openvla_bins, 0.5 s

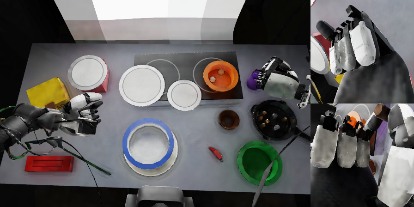R 400 -127 803, 6 -27 96, 100 4 -6, 12, tips 44 91 64, 46 52 70, 26 75 5, 39 74 -10, 51 73 -28. L -189 -11 789, 58 -70 41, -5 47 88, 23, tips 19 -96 76, 19 -47 77, 18 -73 13, 35 -73 3, 51 -72 -7. Camera 870, -4 -36 -93

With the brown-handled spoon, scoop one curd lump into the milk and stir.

120 110 83 129 131 129 0 128 128 128 128 128 128 128 128 128 128 128 128 128 128 128 128 128 128 128 128 128 76 128 128 128 128 128 128 128 128 128 128 128 128 128 128 128
